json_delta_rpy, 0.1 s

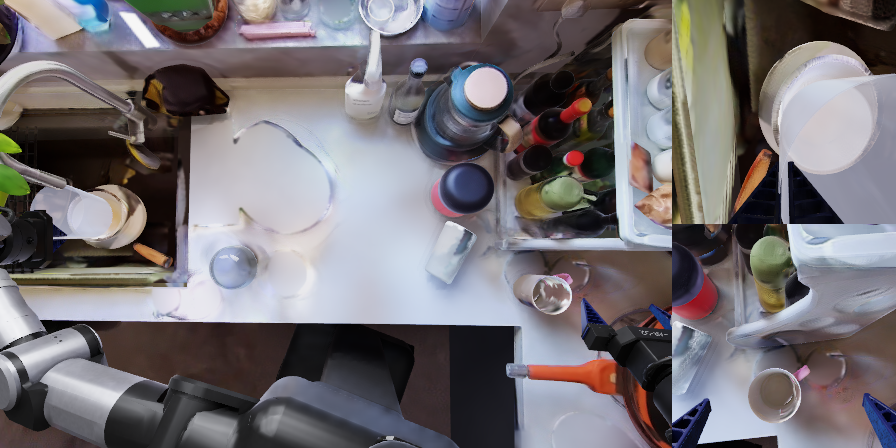R 346 -318 510, 55 15 -82, 27 -96 1, 103. L 73 760 273, -1 21 -98, 93 35 7, 7. Camera 285 108 1149, 4 7 -100, 35 -94 -5

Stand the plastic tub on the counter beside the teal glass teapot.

{"left": {"position": {"x": -0.7, "y": -0.3, "z": -2.2}, "grip": 0.00}}
